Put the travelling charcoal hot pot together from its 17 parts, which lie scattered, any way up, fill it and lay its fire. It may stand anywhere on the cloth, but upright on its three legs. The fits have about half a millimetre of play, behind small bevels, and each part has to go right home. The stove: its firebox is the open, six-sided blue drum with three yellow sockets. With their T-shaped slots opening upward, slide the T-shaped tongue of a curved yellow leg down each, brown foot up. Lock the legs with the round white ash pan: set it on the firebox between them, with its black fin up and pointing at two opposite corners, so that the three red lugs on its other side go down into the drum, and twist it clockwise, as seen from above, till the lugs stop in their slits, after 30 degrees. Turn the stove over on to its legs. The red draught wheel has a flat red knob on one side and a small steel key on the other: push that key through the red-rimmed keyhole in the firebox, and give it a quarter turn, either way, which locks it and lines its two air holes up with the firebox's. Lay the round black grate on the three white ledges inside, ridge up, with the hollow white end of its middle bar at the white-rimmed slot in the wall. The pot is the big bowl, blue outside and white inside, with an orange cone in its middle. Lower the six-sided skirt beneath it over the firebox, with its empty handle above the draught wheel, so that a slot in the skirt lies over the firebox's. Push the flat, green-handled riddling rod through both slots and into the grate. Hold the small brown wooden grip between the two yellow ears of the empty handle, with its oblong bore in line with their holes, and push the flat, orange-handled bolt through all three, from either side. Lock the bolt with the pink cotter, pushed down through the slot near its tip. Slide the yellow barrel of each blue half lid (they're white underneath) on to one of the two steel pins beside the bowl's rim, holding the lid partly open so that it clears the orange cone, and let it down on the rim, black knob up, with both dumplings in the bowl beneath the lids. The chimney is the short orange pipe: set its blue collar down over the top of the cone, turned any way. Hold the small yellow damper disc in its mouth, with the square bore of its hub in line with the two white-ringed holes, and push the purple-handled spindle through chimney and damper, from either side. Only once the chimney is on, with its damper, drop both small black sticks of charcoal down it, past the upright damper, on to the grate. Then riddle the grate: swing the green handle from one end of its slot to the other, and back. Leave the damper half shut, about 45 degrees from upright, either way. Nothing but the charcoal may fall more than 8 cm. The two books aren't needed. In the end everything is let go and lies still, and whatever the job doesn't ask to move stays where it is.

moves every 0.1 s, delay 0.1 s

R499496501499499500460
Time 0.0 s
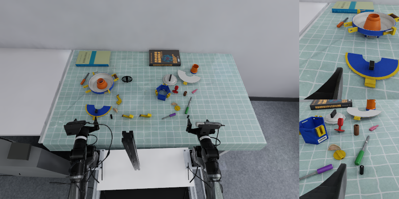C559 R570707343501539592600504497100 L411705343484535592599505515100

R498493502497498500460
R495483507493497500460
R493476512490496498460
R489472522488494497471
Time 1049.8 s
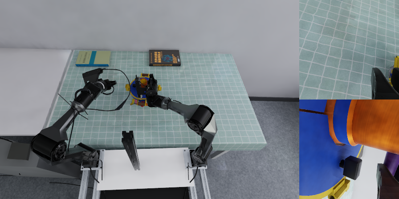C559 R505689401504547588488413547013 L441679384502573569596480518018

R500501499483499495490
R499502499484500496490
R499503498485500496490
R499503498489499497490
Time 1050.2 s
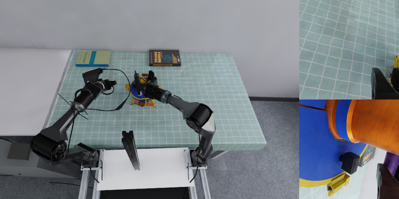C559 R505689401506562578484423562013 L441679384502573569596480518018

R500502498492499497490
R500502499496499499490
hold
hold
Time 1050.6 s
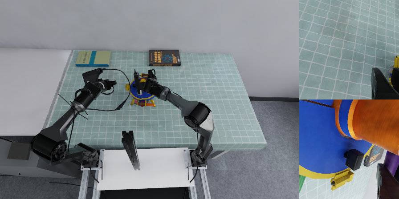C559 R505689400507568573482429568013 L441679384502573569596480518018

hold
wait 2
R499500500500500500514
R499500500500500500512
R499500500500500500509
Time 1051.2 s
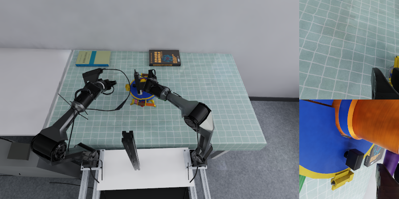C559 R505689400507568573482429568020 L441679384502573569596480518018

hold
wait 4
R499499496
R498497493
R499492488
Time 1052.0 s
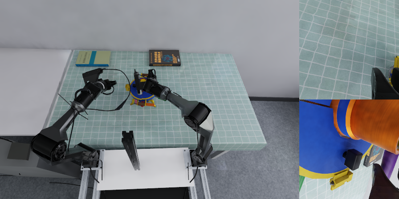C559 R505689400507568573482429568024 L441679384502573569596480518018

R498486484
R499485484
R500486487
R501490492
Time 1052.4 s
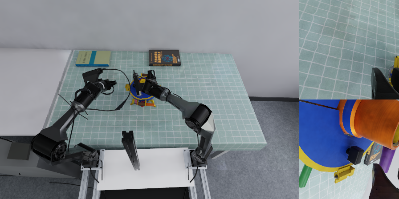C559 R504687396508569572482430569024 L441679384502573569596480518018

R501494495
R501495497
R500495498
R500496498
R500496498
R500496498
R500496498
R501496498
R501496497
R500496497
R500496498
R501496498
R506496499499501501500 L500500503502501501500
R510496500499503503500 L500500505504502502500
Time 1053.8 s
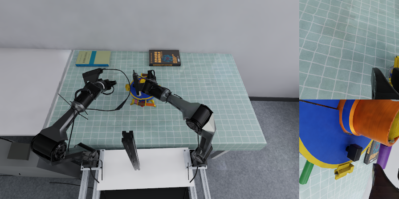C559 R504685395508569572482430569024 L441679384502573569596480518018

R520495500498507506500 L501500510507506505500
R530494501497510508500 L501501514510510508500
R539495501497514511500 L502501516513513510500
R542495500496516513500 L504500517515515512500
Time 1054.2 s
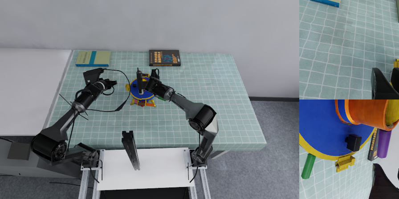C559 R510684396509571570491431571024 L441679387504567574598483510018

R543496498497517514500 L506500515515516512500
R541496497497517515500 L508499513515517512500
R540496495498516515500 L511500509515518512500
R538496494498516515500 L513501507515519512500
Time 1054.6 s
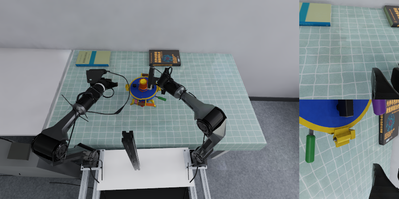C559 R525683395512575565515434574024 L443679392510556582600495492018

R533497493499515514500 L516502503514519511500
R529497493499514513500 L518502501514519511500
R521498494500510510500 L520503497513520510500
R514498496500507508500 L521504494513520510500
